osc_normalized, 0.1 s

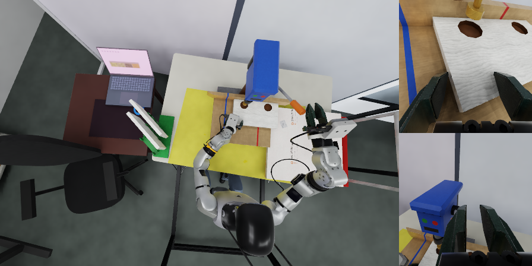R 421 -154 453, 98 20 -4, 21 -97 10, 17. L 442 6 113, 74 -43 -51, -34 -90 26, 60. Camera 234 196 884, 13 2 -99, 12 -99 0

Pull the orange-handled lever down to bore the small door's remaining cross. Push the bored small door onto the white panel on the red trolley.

[-0.025, -0.063, -0.037, -0.020, 0.001, 0.000, 0.57, 0.000, -0.062, -0.003, 0.000, 0.003, -0.014, -0.49]
